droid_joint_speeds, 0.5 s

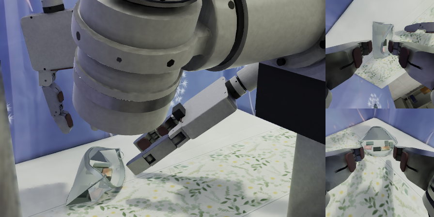R joints 19 114 102 102 -22 -45 -2, 463 122 80, 51 59 -62, 74 -67 -3, 101. L joints 158 -109 -69 -36 146 84 38, 555 222 154, -9 -11 -99, -67 -73 14, 63. Camera -342 628 582, 75 -55 -37, -59 -81 0

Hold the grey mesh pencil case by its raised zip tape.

[-0.08, -0.10, 0.07, 0.02, 0.05, -0.01, -0.19, 0.00, 0.06, -0.05, 0.00, -0.19, -0.04, -0.22, 0.07, 0.44]
